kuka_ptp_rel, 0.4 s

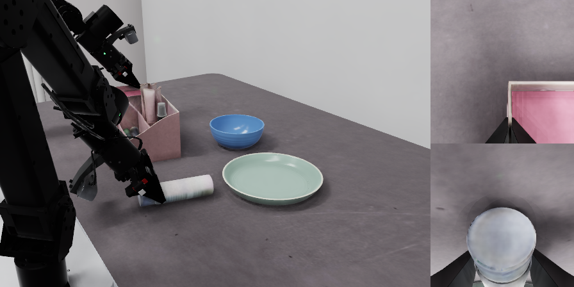R joints 47 79 31 -24 32 -122, 234 -186 23, 55 -16 -82, 28 96 1, 39. L joints -12 86 54 -18 1 0, 383 223 111, 63 -13 -77, -21 -98 0, 2. Camera -55 -793 415, 52 75 -40, 82 -57 0

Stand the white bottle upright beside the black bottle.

R: PTP_REL {A1 -0.10, A2 -5.38, A3 7.57, A4 -13.07, A5 -0.74, A6 1.52}
R: GRIP(27.5)
L: GRIP(0.0)
